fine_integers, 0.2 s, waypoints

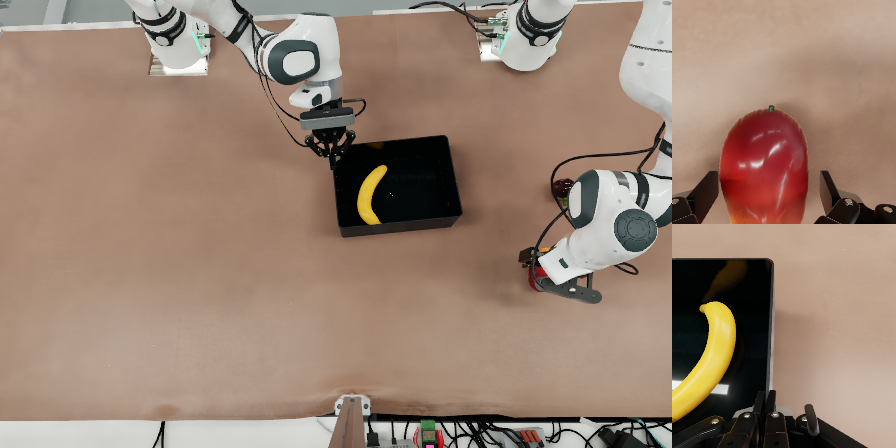R 416 -21 91, 60 9 -80, 15 -99 0, 6. L 658 509 22, -2 -1 -100, -24 -97 1, 84. Camera 889 57 1028, -31 -6 -95, -5 100 -5
41633,-2090,9064,-29278,-2185,-9846,584,65799,50913,2228,31092,-3807,-299,8426

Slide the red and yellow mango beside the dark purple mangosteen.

41633,-2079,9058,-29280,-2180,-9842,0,66149,51019,2146,31238,-3555,-74,4416
